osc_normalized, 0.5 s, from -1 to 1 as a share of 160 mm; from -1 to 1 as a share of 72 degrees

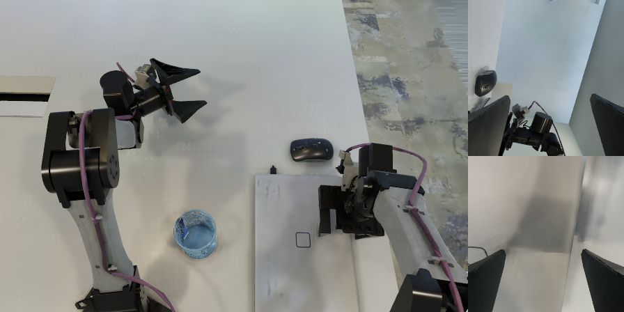R 350 -93 33, 9 16 -98, 43 -90 -11, 83. L 479 343 153, 88 -48 -4, 17 22 96, 86. Camera 41 16 807, 42 22 -88, 46 -89 0

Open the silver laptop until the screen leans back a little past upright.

[-0.072, 0.198, 0.087, 0.084, 0.026, 0.019, -0.92, 0.000, 0.000, 0.000, 0.000, 0.000, 0.000, -1.00]
